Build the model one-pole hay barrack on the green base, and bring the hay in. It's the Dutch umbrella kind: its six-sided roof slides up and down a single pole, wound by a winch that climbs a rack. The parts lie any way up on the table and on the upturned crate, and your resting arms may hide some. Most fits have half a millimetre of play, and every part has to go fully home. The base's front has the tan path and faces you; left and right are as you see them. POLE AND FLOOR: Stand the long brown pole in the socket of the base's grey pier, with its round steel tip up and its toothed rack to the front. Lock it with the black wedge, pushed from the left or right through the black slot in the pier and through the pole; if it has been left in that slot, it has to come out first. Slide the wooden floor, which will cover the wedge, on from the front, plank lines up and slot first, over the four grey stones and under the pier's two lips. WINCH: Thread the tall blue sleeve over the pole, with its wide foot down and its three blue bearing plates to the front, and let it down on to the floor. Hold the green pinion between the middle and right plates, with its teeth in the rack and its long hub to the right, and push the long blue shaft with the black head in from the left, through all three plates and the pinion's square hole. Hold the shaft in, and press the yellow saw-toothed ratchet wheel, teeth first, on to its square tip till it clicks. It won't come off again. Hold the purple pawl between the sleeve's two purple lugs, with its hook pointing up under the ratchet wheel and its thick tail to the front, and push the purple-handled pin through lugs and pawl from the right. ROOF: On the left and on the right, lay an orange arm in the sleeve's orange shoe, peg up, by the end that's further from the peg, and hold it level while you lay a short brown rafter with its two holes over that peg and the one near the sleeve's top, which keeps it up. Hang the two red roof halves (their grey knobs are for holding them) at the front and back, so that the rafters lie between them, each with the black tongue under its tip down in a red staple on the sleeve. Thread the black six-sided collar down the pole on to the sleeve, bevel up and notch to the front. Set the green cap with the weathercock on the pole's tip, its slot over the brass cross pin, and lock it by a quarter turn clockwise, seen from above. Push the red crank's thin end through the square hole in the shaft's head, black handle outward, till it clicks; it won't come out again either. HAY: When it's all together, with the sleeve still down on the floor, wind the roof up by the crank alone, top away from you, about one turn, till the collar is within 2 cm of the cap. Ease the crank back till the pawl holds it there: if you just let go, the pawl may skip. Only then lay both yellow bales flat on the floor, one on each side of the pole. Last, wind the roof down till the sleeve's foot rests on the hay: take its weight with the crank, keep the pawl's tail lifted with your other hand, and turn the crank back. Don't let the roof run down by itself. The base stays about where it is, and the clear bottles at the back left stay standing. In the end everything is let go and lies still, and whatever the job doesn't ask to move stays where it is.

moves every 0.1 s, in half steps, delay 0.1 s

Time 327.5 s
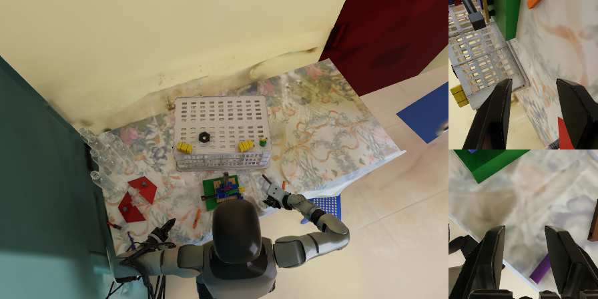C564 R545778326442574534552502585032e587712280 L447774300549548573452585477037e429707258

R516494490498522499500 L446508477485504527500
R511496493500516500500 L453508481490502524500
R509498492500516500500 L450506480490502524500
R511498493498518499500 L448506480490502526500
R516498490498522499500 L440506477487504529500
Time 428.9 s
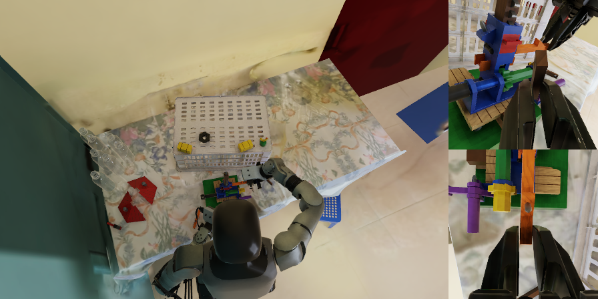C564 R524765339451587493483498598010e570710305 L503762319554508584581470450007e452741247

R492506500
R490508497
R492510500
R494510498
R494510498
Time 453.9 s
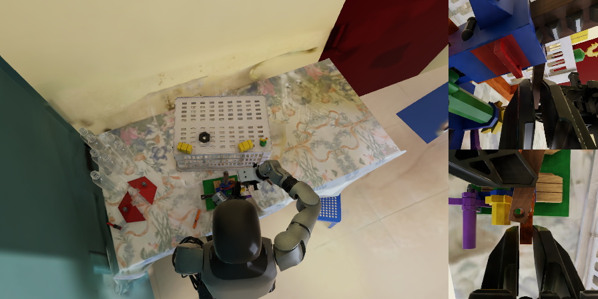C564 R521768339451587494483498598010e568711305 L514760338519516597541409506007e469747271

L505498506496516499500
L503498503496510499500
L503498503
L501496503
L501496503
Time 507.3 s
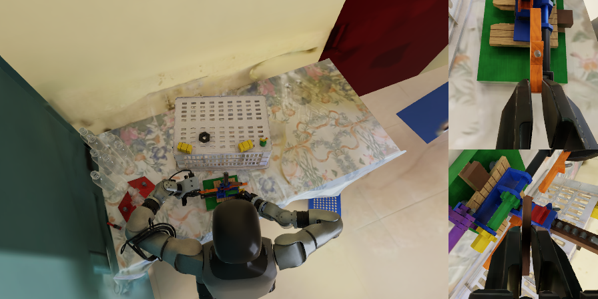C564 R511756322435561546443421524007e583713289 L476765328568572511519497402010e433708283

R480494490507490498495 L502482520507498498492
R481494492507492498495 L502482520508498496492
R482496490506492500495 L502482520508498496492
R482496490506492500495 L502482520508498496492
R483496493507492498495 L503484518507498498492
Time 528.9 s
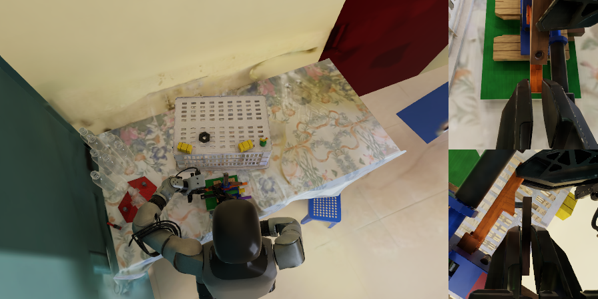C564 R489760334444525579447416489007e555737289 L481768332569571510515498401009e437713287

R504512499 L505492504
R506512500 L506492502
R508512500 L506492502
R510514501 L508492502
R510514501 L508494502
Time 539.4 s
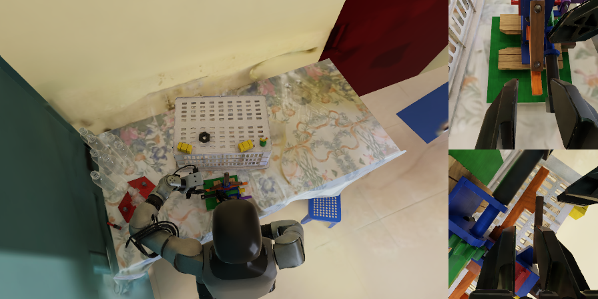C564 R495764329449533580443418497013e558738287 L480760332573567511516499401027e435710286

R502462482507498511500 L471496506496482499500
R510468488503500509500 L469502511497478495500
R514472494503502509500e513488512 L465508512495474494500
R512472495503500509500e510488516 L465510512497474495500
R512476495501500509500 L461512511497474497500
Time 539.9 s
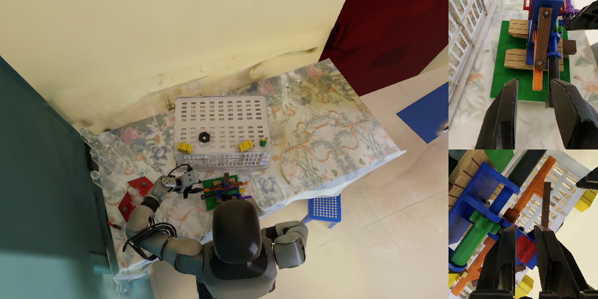C564 R500762327452534581443418501013e562736286 L477758333576562518527496404027e433709283

R516480495500502508500 L462514507497474497500
R516478497500502508500 L460514508497474497500
R516478497500502508500 L460514507497474497500
R507478498501500509500 L467512506498478499500
R508478496501502509527 L465514504497478501508
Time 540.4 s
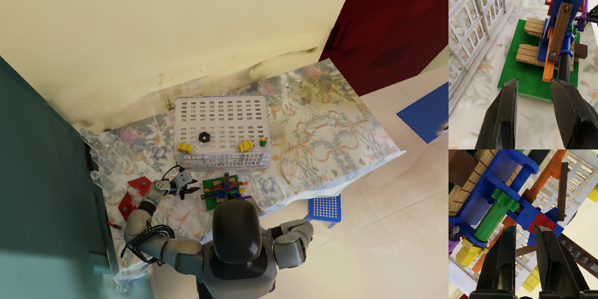C564 R507763326456540581442419508013e566734287 L473759334577557529540493409027e432709280

R514480496500504508527 L466516502497478501508
R518478497500504508516e514486509 L462518501497478501500
R515474498499502510500e514484510 L462518501498478499500
R516476497497504510500 L460518500498478499500
R518480495495506509500 L458518500497476501500
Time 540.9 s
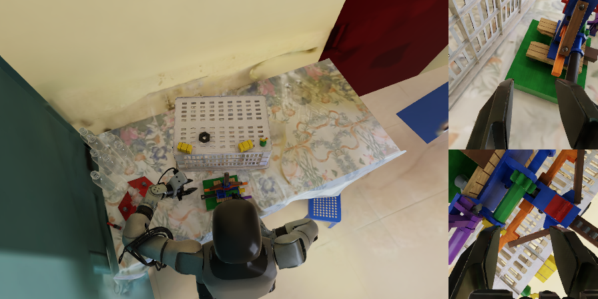C564 R514763325461546580442421517040e570731287 L469760335575554539551491414034e431709278

R518478497497506510500 L458516500497476503500
R518478497498504508500 L461518496497478503500
R518480497496504507500 L462518494497478503500
R518480495495506509500 L462518494497480501500
R511480497497504510500 L466518494497482503500
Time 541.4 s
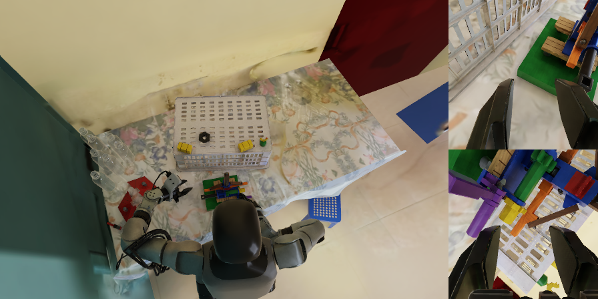C564 R521763324467553579443423528040e574728286 L463761335570552549562490422034e431709275

R511480497497506510500 L464518493497480503500
R516482497495506509500 L461520492497478503500
R520482496493508508500 L459520489497478503500
R520480498493508508500 L459520489497478503500
R513480498495508511500 L459520489496478505500
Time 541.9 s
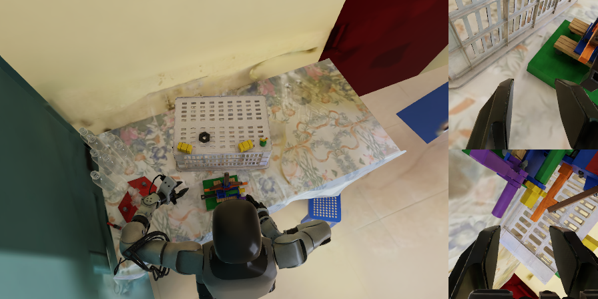C564 R528763322473560575445426539040e578725285 L458763335564549559571490431034e430710272

R513482498493510510500 L460520488497476503500
R514482496490510512500 L456520486496474505500
R516484497488512511500 L452520485496474505500
R514484496489510509500e515488486 L455520484496474505500
R508486496490510512500e513492485 L455522482496474505500
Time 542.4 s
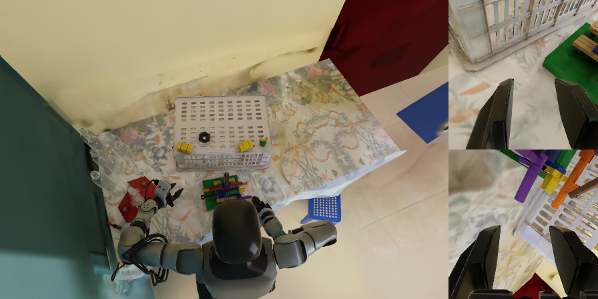C564 R534764319479570568450432554040e581721284 L452764334554547570582490443034e429709269

R505486497490508512500 L453522481496474505500
R503486499490510512500 L452522479496474507500
R503488499490510512500 L452522479496474507500
R501490498490510512500 L455522478494476506500
R501492498490510512500 L453522475494476506500
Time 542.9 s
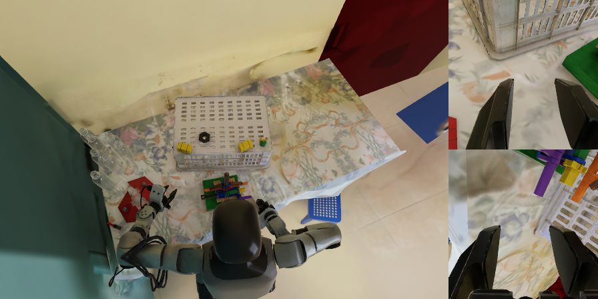C564 R537765316482579559457440567040e584719281 L445765333541545580591491459034e429709267

R499492497490510512500e507498485 L452524473494474506500
R499494497490510512500e507500483 L451524474494474506500
R495492503492508512500 L453522475492476506500
R492490506494508513500 L454522473491476508500
R491492501492508512500 L455524469491476508500
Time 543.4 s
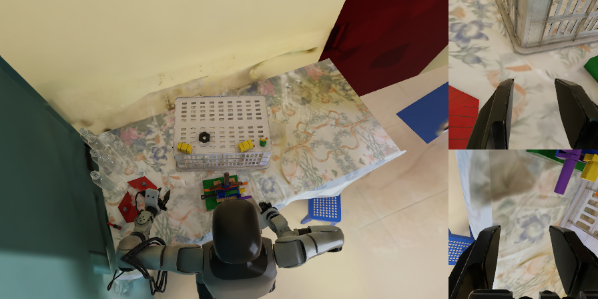C564 R539767312483586548466449579040e585718279 L437766331526544586596491475034e429709265

R491494501492510512500 L455524469491476508500
R490492505496508511500 L465522472492482506500
R490494505496506511500e500510485 L467522473490484505500
R486492504496506511500e498512485 L465522470489484507500
R485492508498506512500 L463524470489482507500
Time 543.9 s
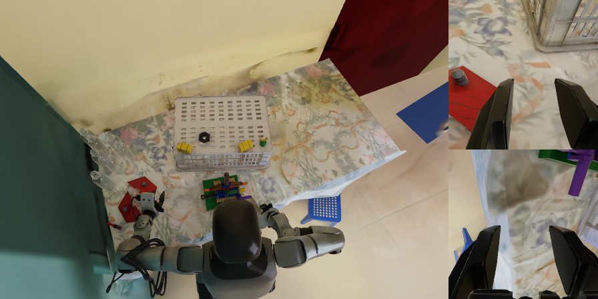C564 R539769309481590538473458587040e585719278 L431766330513543589599492489034e429709264

R488490513501506511500 L463524470489484507500
R491494510499506510500 L465522470489484507500
R490492512500506508500 L470524470487486507500
R490492512502506507500 L475522471488490505500
R490492512504506508500e495514488 L477522472488492505500
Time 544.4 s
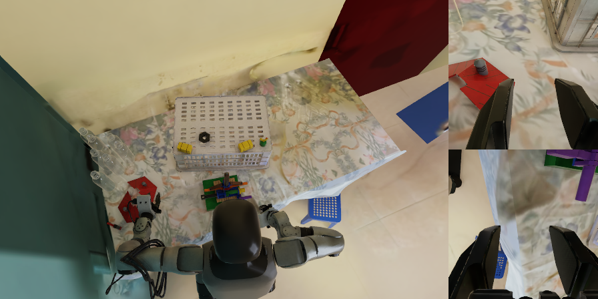C564 R538769308479592532478463590040e585720276 L427767328504543590600493499034e429709263

R491492514504506508500e496514486 L477522472490490505500
R492490520506504506500 L475522471489490507500
R493486523508504507500 L477522472487492507500
R491490516506504506500 L479522473487492507500
R491492514506504508500 L480522471487492507500
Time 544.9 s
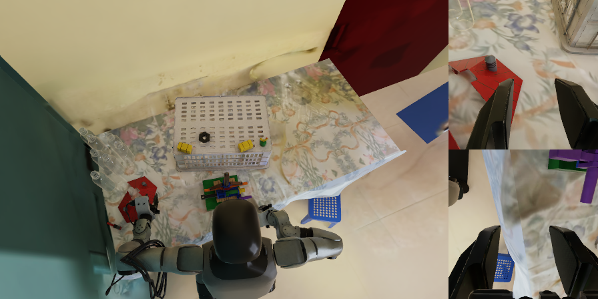C564 R537770307477593529482467593040e584722274 L424767327499543590600493505034e429710263

R491492514506504506500 L480522471488492505500
R491492514506504506500 L480522471488494505500
R491492516505504506500e493516489 L479522473488494505500
R493492515505506506500e491516487 L479522473487492507500
R493488521508504507500 L479522473487492507500
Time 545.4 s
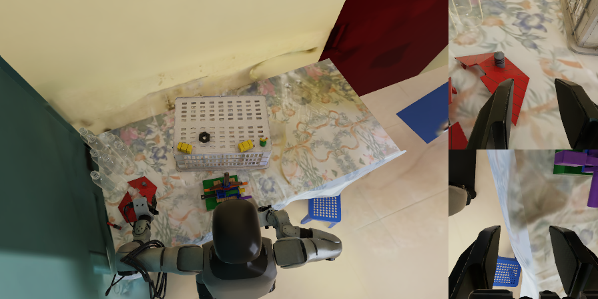C564 R536771305475594524485471595040e584723273 L422768326494543590599493510034e429710262

R495488522509504505500 L480522471488492505500e500502485
R493490517506504506500 L480522471488494505500e501502484
R492492512505504506500 L483516480490496505500
R493492515507504504500 L491510489492500506500
R493492515507504504500e494510494 L491516481489500507500
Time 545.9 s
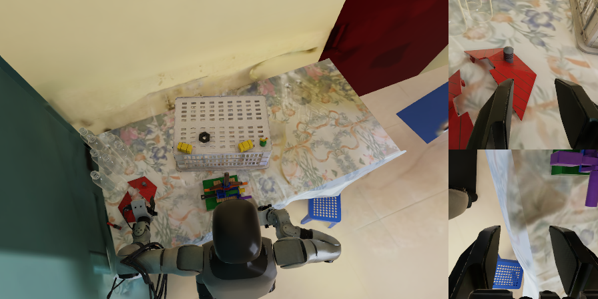C564 R536770306474594524486472595040e583724272 L420768325490543590599492515034e429710261

R495492517510504503500 L492518479489500507500
R496490520512502502500 L492518479489500507500
R497488522512502502500 L494518479488500505500
R496490520512502502500 L494518479488502505500
R496490520511502504500 L492518479487502507500
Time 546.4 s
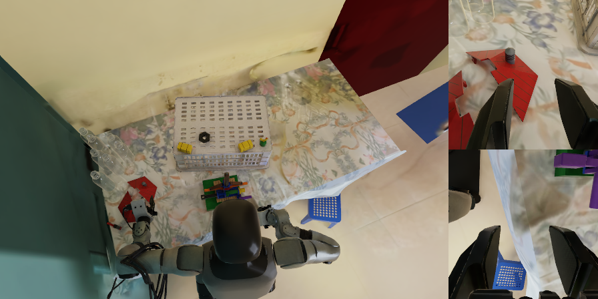C564 R536770305474594523487473595040e583725271 L420768324489543590599493515034e429710261

R496490520511502504500 L489518480487500507500
R494490519511502504500 L492518479487500507500
R497490518510502503500 L491518481489500507500
R497490516510502503500 L491516481489502507500
R495490517510502503500 L491516481490502505500
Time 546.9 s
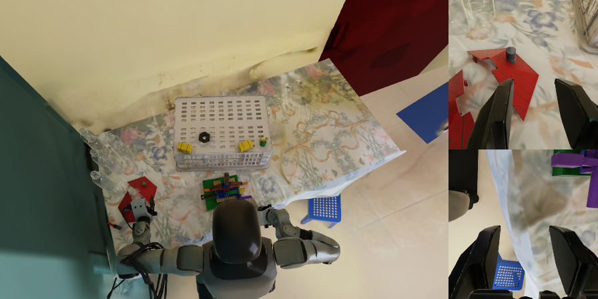C564 R536770306474593524487472595040e583725271 L420768324489543589599493515034e429710261

R495490517510502501500 L493516481488502505500
R495490515510502501500 L491516481490500505500
R495492515510502503500 L491518481487500507500
R495490517511502504500 L489518480489500507500
R495490517511502504500 L492518479490500505500
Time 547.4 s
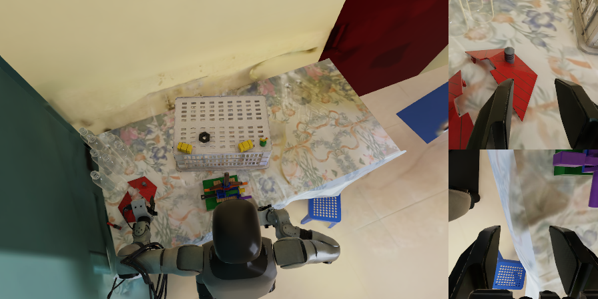C564 R536770306474594523486472595040e583725271 L420768324490543589599493515034e429710260

R491492514505506506500 L481518473490494505500
R488494513499508510500 L470520468487486507500
R486494510496512513500 L461522463487482507500
R486494510496512513500 L461522463487480507500
R486494510496510511500 L465520464490482505500
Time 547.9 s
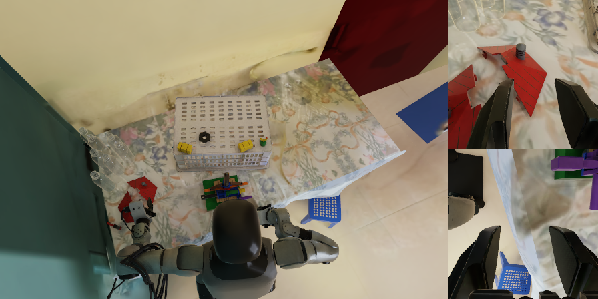C564 R534771305470593519492478597040e582726271 L416769322482544588597493524034e429711260

R488494513496510511500 L465520464488482505500
R486494512496512511500e486520491 L464522462488482505500
R485494514496512513500e485522489 L462522459488480505500
R487492515498512514500 L461522458488480505500
R492492520501512511500 L464520460487482507500e502504480
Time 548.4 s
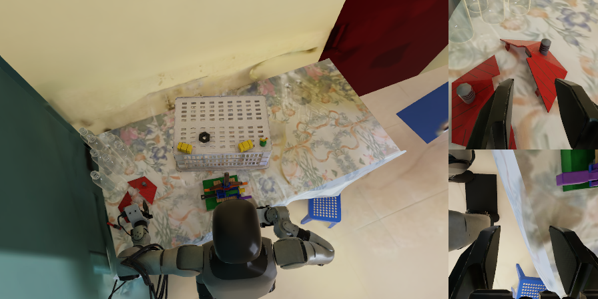C564 R532771304464592512500487599040e579729270 L410771318470545584593493537034e429712259

R485492514498512512500 L464520460487482507500e503506478
R485492514496512513500 L468518463487482507500
R485490516496514513500 L468514469490482505500
R484490518496514513500 L468520461486482504500
R488492517498512512500 L471522460486484504500
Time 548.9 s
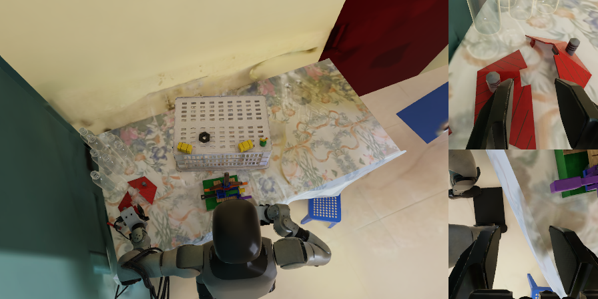C564 R529770304456590507507496600040e577732269 L405772314458545579586493550034e430713256

R486490519497514516500 L471522458486484504500e504506480
R481486519494518519500 L470524455486484504500e505508476
R481486519494516519500 L474518463486488504500
R483484520492520520500 L484510478488494505500
R480480523490522524500 L490512478488498505500
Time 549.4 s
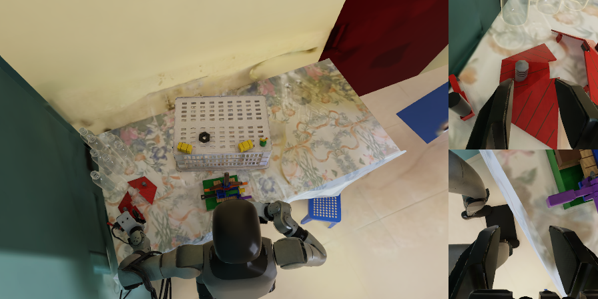C564 R525769305445584504516506598040e574734268 L400774310449547572580493560034e430715253

R477476526489524528500 L494514477488500505500
R482476530489526528500 L494514477488502505500
R486474533489526528500 L494512477488502505500e504502480
R487472534491526531500e490506505 L494512479486502504500e505502478
R491478529495520522500e498500506 L495510484488504505500
